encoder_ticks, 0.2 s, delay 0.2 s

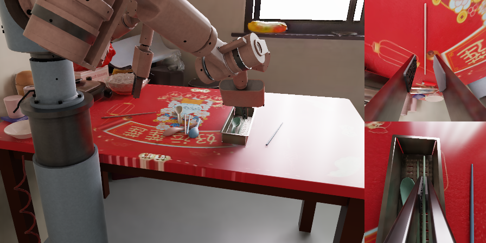R joints -32 102 51 -31 32 50 -17, 662 13 45, 47 36 -81, 68 -73 7, 3. L joints -129 -73 143 -111 -59 124 -62, 339 322 95, -23 6 -97, -20 -98 -1, 29. Camera -105 -867 493, 45 81 -38, 87 -49 0
1682,3212,2626,1700,2417,2612,1857,3,586,1223,3677,782,1381,3457,1344,29

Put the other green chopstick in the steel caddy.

1682,3216,2632,1716,2417,2603,1854,14,590,1223,3679,783,1382,3457,1345,30
